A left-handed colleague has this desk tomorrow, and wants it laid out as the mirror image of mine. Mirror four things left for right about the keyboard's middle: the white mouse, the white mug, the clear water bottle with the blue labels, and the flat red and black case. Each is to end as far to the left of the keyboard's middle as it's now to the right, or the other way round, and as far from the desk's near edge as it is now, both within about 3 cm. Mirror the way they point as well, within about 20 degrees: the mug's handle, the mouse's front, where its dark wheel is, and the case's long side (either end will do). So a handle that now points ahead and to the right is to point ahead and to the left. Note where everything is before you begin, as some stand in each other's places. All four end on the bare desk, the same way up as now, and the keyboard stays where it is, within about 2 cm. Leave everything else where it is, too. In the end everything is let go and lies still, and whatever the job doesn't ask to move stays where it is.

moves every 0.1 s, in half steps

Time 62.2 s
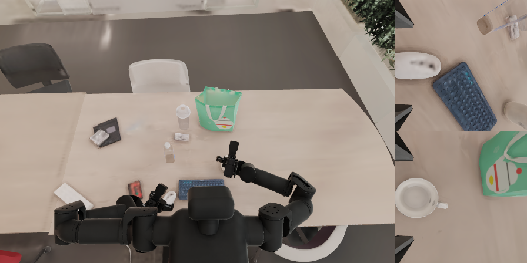C559 R551817393513582555598500478107e620765323 L461832340531582549585500447107e381734286

hold
hold
hold
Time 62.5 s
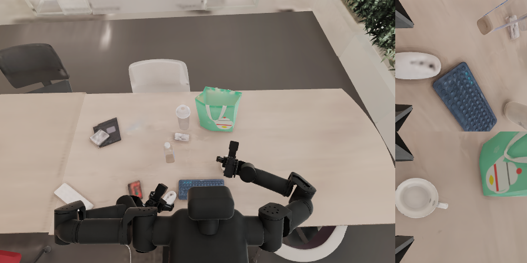C559 R551817393513582555598500478107e620765323 L461832340531582549585500447107e381734286

done
